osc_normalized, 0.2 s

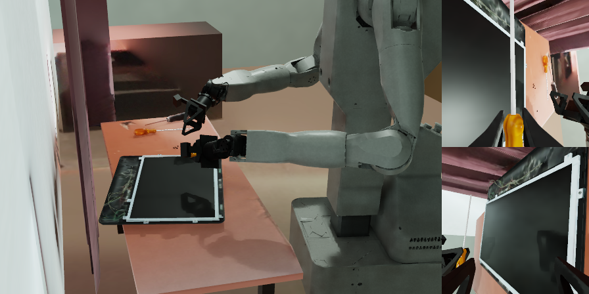R 614 -83 139, 53 74 -41, 7 -51 -85, 74. L 592 178 141, 58 -69 -43, 1 -52 85, 17. Base. Camera 606 1826 877, -6 -92 -39, -100 6 0

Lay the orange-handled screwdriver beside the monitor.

[0.061, -0.148, -0.028, -0.136, -0.016, 0.028, -0.65, -0.004, 0.187, -0.013, 0.154, -0.009, 0.009, 1.00, 0.000, 0.000, 0.000]
